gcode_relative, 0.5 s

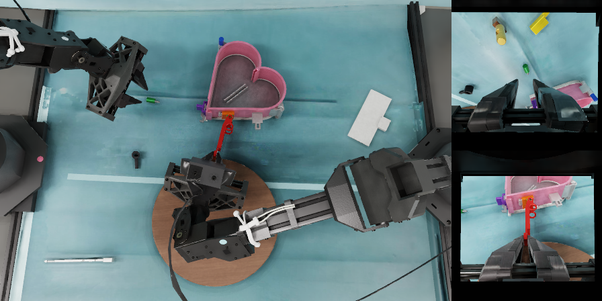R 23 31 43, 86 -19 -47, -22 -98 0, 5. L 150 190 52, 8 -34 -94, 89 -40 22, 25. Camera -184 37 815, 27 -3 -96, 2 -100 4

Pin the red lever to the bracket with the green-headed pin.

T1 G91 G1 X0.3 Y-0.1 Z-0.2 A0.0 B0.0 C0.0 S0.0
T2 G91 G1 X2.9 Y3.1 Z-6.7 A3.0 B7.7 C9.6 S23.5
